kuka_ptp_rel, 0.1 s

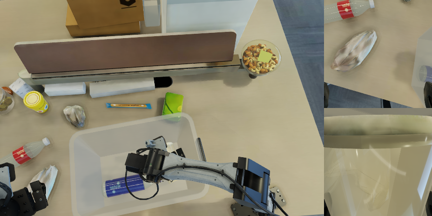R joints 55 117 92 -73 18 53, 246 -49 72, 18 -28 -94, 3 -96 29, 96. L joints 13 76 98 -85 5 12, 269 358 302, 46 1 -89, 1 -100 -1, 98. Camera 112 30 951, 37 -14 -92, -35 -94 0

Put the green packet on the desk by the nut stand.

R: PTP_REL {A1 0.11, A2 0.30, A3 0.63, A4 -0.17, A5 0.02, A6 0.19}
R: GRIP(98.2)
